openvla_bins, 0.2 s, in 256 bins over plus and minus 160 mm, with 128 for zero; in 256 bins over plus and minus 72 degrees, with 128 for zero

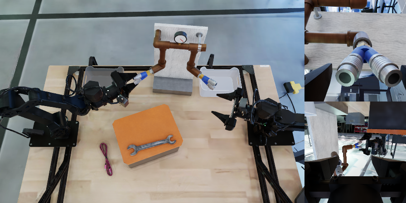R 269 10 931, -93 -29 22, -36 85 -38, 80. L -70 -92 925, 84 -49 22, 1 43 90, 68. Camera 1032, -1 -43 -90

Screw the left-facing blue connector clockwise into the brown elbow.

128 128 128 128 128 128 255 128 128 128 128 128 128 220
